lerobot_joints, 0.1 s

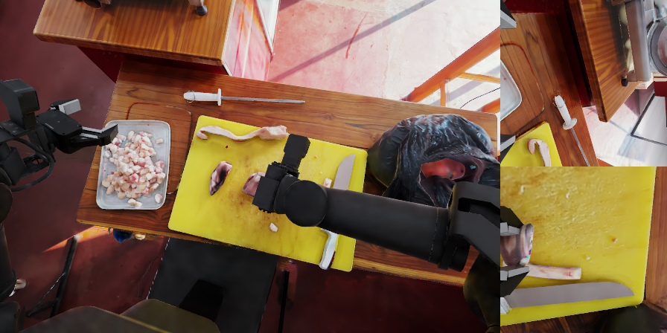R joints -86 -36 126 -116 -144 -5 -85, 332 -195 68, 14 -46 -88, -7 -89 45, 35. L joints 26 18 31 -150 15 69 -30, 351 333 199, 77 -21 -60, -25 -97 2, 107. Camera 240 -70 734, 18 6 -98, 31 -95 0
{"right_j1.pos": -85.7, "right_j2.pos": -36.5, "right_j3.pos": 125.9, "right_j4.pos": -116.2, "right_j5.pos": -144.1, "right_j6.pos": -5.4, "right_j7.pos": -85.3, "right_grip.pos": 33, "left_j1.pos": 26.3, "left_j2.pos": 17.8, "left_j3.pos": 30.7, "left_j4.pos": -150.3, "left_j5.pos": 14.7, "left_j6.pos": 69.2, "left_j7.pos": -30.0, "left_grip.pos": 100}

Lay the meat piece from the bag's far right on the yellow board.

{"right_j1.pos": -87.1, "right_j2.pos": -33.8, "right_j3.pos": 129.4, "right_j4.pos": -114.8, "right_j5.pos": -144.9, "right_j6.pos": -7.3, "right_j7.pos": -83.2, "right_grip.pos": 0, "left_j1.pos": 26.3, "left_j2.pos": 17.8, "left_j3.pos": 30.7, "left_j4.pos": -150.3, "left_j5.pos": 14.7, "left_j6.pos": 69.2, "left_j7.pos": -30.0, "left_grip.pos": 100}
